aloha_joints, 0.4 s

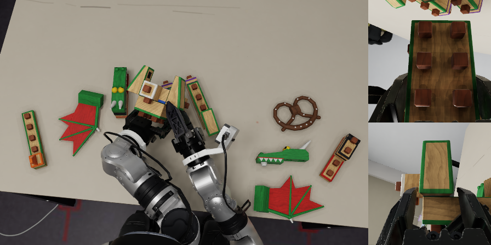R joints -32 -9 25 -21 87 -1 -27, 350 15 216, 86 50 8, 24 -26 -94, 44. L joints -120 -45 121 -26 -70 -14 75, 359 50 158, 80 -39 -46, 33 92 -21, 63. Camera 99 -30 919, 30 3 -95, 9 -100 0
[-2.099, -0.784, 2.103, -0.460, -1.227, -0.250, 1.311, 0.78, -0.554, -0.166, 0.437, -0.363, 1.522, -0.025, -0.479, 0.54]

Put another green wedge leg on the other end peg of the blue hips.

[-2.098, -0.791, 2.105, -0.468, -1.243, -0.247, 1.280, 0.27, -0.553, -0.158, 0.435, -0.363, 1.519, -0.044, -0.479, 0.55]
